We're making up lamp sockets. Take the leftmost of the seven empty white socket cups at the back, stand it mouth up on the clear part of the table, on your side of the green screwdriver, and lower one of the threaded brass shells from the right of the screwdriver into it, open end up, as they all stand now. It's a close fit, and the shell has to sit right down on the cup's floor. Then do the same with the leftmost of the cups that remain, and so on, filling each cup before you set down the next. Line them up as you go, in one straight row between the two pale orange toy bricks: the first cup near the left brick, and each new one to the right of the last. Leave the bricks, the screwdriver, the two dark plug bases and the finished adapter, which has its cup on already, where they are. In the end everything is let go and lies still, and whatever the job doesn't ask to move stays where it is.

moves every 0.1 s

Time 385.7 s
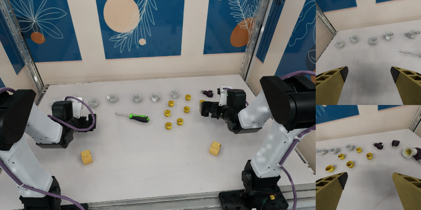C539 R564649431482545588598516512093 L418652412493544590600505506093

R496500503498499499495 L496500504498500500500
R491500505496497499495 L492499507496500499500
R483500511491494497488 L484498515492501499492
R474497518489492496490 L477495524490501498492
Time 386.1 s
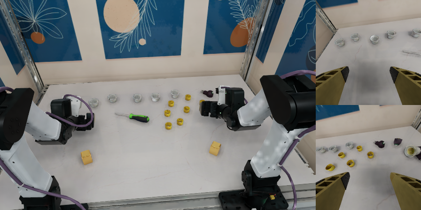C539 R561649433480549585598515514082 L415651414491548587600505507088

R467499522485489494483 L473496528486502498489
R465507519481488492488 L474501526483504498493
R466514515478488490482 L475506523480505497490
R465516511477487489487 L475509520479506497493
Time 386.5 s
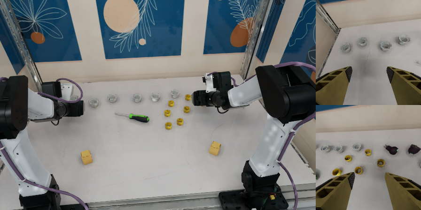C539 R550646442475560576597512523059 L404648425491558581600504508074

R466516509477487488486 L475509519478506497492
R466516509477487488492 L476509518478506496500
R467516508477487487500 L476509518478505496500
R468517507477487487500 L476510516478505496500
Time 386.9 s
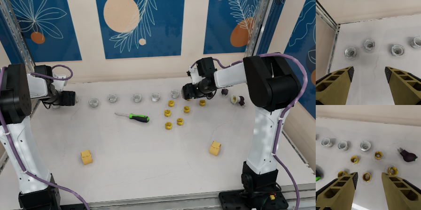C539 R538647450473574561594507533049 L394647435493571570600504507068

R469519505477487486500 L476513514477505496500
R471521504477487485500 L475514513477505496500
R474523501477487485500 L477517510478504495500
R479524498479488486500 L482519505479504495500
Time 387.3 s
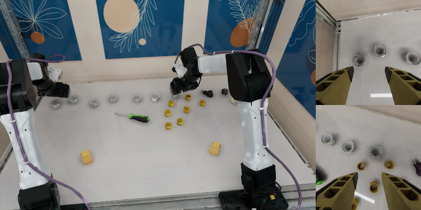C539 R526649458474585545590504544049 L384648444494581558600504505068

R485523493481490487500 L487520500481504495500
R490522490484492488500 L491519497484504495500
R493519490486494490500 L494517495486503496500
R496517491489495491500 L494514495488503496500
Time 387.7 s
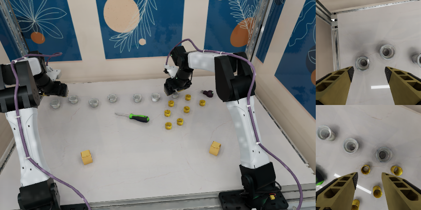C539 R521653459478592534586502551049 L380652447497588548600502503068

R497515493491496492500 L495512496490502497500
R498514493492497493500 L495511496492502497500
R499512493493498494500 L497510493493502497500
R499512493494498495500 L495509494494502498500
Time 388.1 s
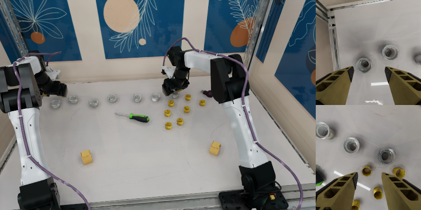C539 R519654459480593530585502552049 L378653448498590543600501502068

R498512494495498496500 L494509496496501498500
R496512496495499496500 L493509499497501498500
R497511497496499496500 L495508498497501498500
R498510495496499497500 L497507498497502498500
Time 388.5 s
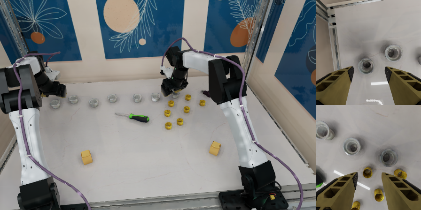C539 R518655460481594529585501553049 L377654448498590543600501503068

R501509493496499497500 L499506496497502498500
R502509494496499497500 L499505496497502498500
R502509494496499497500 L499505496497501498500
R501509494496499497500 L499505496497501498500
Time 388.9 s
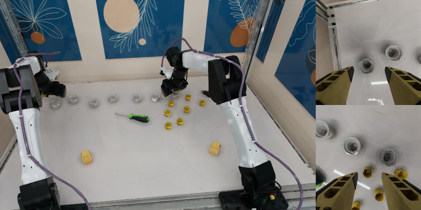C539 R518656459481594528585501553049 L376654448498591542600501502068

R501508495497500497500 L500505496498501498500
R500505496498500498500 L501504497
R500502498 L502502499
L502501500
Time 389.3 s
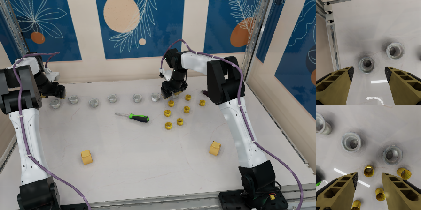C539 R518657458483595525585501553049 L376655447500592540600500502068

hold
hold
hold
hold
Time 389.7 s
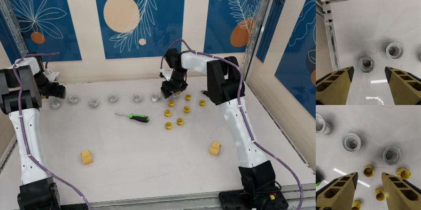C539 R518657458483595525585501553049 L376655447500592540600499501068

L497501502500500500512
L493501503501499501512
L491502503501499501506
L490502502
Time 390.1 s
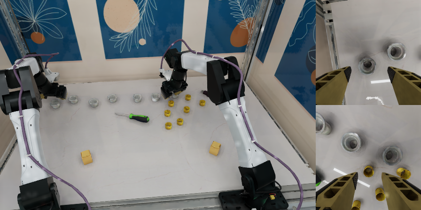C539 R518657458483595525585501553049 L375656448500592540600499502080

L492507502500499500500
L496512500498499500500
L499512499
L500512499498499499500
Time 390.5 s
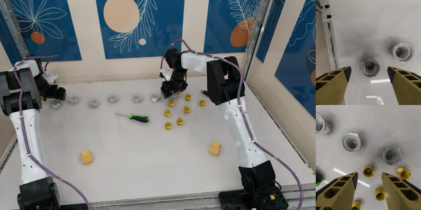C539 R518657458483595525585501553049 L374660448500592539600499503080

L500510499
L500509499498500500500
L500507499
L500509499
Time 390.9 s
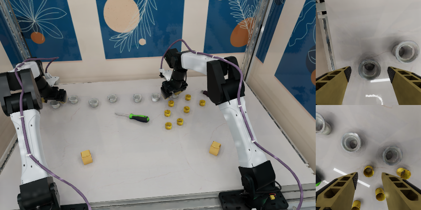C539 R518657458483595525585501553049 L374662447501593537600498503080

L500509499498499499500
L500508499
L500508499
L500506498
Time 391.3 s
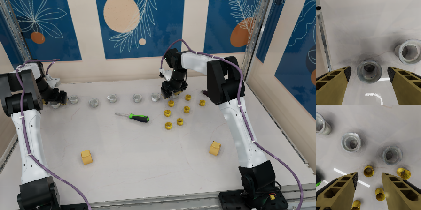C539 R518657458483595525585501553049 L374664447501593536600498503080

L500504498
L500504498
L500504498
L500504499
L500503499
L500503499
L500503499
hold
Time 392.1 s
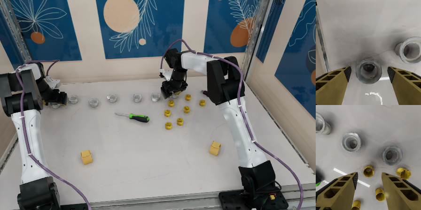C539 R518657458483595525585501553049 L375665446502594535600497503080

hold
L499498503
L499498502
L499498501
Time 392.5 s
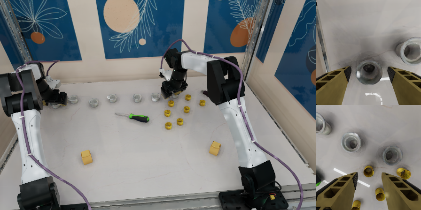C539 R518657458483595525585501553049 L374666447502594535600497503080

hold
hold
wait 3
L500499500500500500463
L500498500500500500463
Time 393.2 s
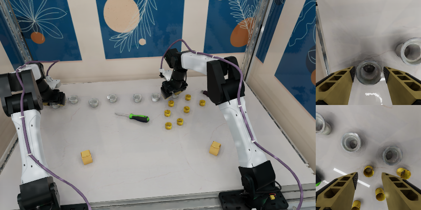C539 R518657458483595525585501553049 L374666447502593535600497503054

L500498500500500500482
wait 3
L499493501501500501506
L499488502
L498476503504500502500
L498463505506500503500
L501451503507504503500
L503439501507508504500
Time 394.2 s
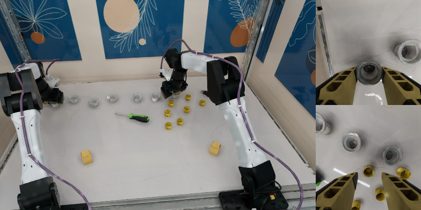C539 R518657458483595525585501553049 L374662447501593537600498503047

L511437493506512504500
L519441485505516503500
L528454476503518502500
L535469469501519501500
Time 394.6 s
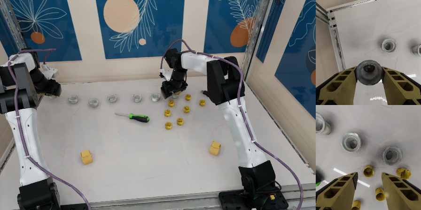C539 R518657458483595525585501553049 L377648443503591541600501492047

L539482468500520501500
L538487471502520502500
L539486478505521502500
L539484481507521503500
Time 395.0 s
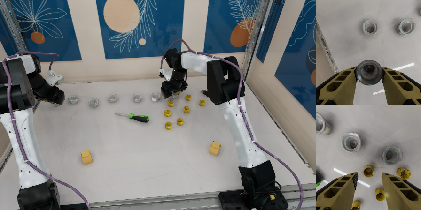C539 R518657458483595525585501553049 L387648430510593535597498477047

L538483483508521503500
L538485482508521503500
L538486481508521502500
L538488480507521502500
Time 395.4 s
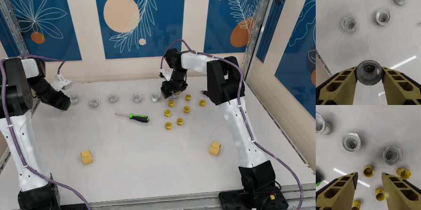C539 R518657458483595525585501553049 L397648421515593535592500462047

L537488480507520502500
L537489479507520502500
L538489478507521501500
L538490477507521501500
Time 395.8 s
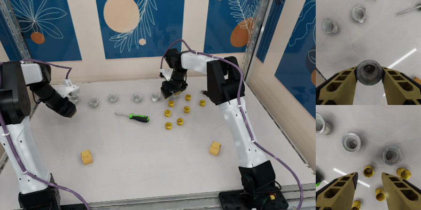C539 R518657458483595526585501553049 L406647412519592534585501447047

L538491477507521501500
L538492476506520501500
L538492476506520501500
L538493476506520500500
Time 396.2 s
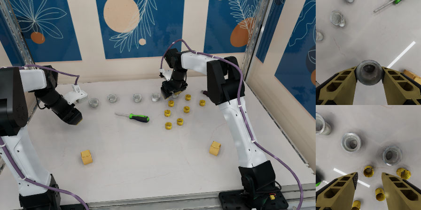C539 R518657458483595526585501553049 L416647403524592532575503434047

L538494474505520500500
L538494474505520500500
L538495473505520500500
L538495472505520499500
